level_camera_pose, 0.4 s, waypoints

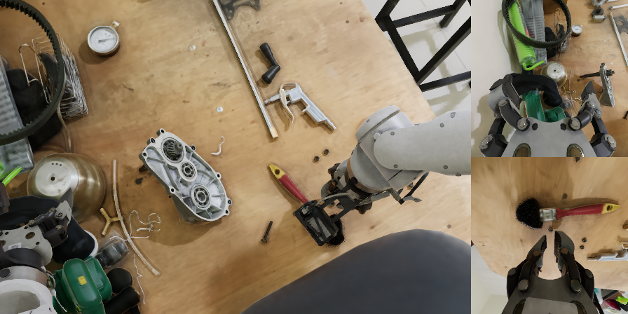R 183 977 183, -16 98 -12, -59 0 80, 14. L -308 801 143, -24 57 79, 96 1 29, 121. Camera 1017, 0 97 26, 100 0 0
R546744296484598488441500580014 L423700286476557579596501529121

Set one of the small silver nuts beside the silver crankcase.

R546751296484598488441500581016
